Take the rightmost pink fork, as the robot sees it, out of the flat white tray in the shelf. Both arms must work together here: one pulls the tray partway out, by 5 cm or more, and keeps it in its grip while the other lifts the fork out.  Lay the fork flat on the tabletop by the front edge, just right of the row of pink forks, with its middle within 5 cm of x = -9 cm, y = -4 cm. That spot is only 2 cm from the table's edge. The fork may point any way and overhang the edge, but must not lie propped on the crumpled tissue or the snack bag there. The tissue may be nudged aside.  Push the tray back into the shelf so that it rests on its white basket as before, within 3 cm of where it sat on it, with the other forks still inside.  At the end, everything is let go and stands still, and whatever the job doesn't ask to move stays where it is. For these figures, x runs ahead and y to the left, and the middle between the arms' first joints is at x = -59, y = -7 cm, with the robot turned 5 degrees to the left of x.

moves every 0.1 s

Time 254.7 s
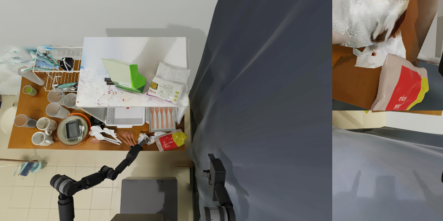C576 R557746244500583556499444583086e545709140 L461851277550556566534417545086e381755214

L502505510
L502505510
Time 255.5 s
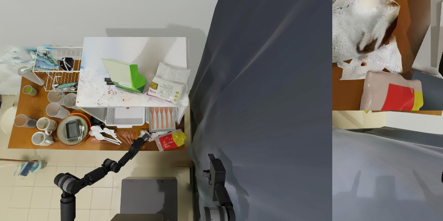C576 R557746244500583556499444583086e545709140 L465851288550556567534417545086e383760215

L503505510
L502506509
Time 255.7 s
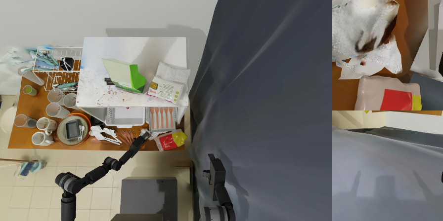C576 R557746244500583556499444583086e545709140 L466851291550556567534417545086e383761215

L502506509
L503506509
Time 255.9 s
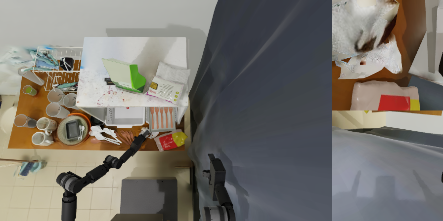C576 R557746244500583556499444583086e545709140 L467851293550556567534417544086e384763216

L503506509
L503505510
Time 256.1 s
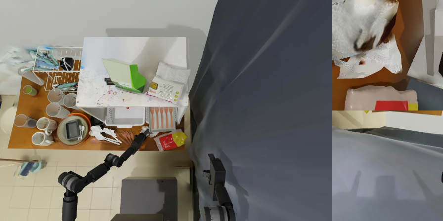C576 R557746244500583556499444583086e545709140 L468851296550556567534417544086e385765216

L503505510
L502506508e499512503
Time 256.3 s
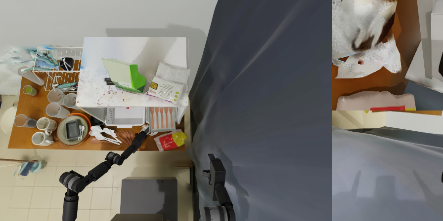C576 R557746244500583556499444583086e545709140 L469851298550556566534417544086e385766216

L493495487505499497500e485498503
L484484466510496492500
